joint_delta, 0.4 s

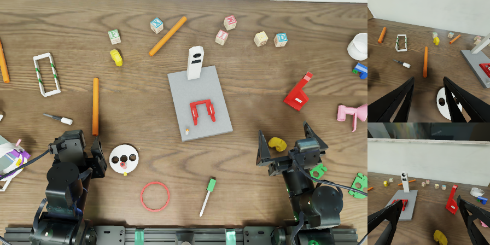R joints 2 1 2 -4 -7 -4, 242 -219 194, 99 16 -6, 16 -98 8, 101. L joints -7 15 7 -20 -8 -11, 231 246 117, 88 4 -47, 9 -99 10, 55. Camera 40 33 856, 32 -3 -95, 0 -100 4

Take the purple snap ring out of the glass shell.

L451713607361347375499
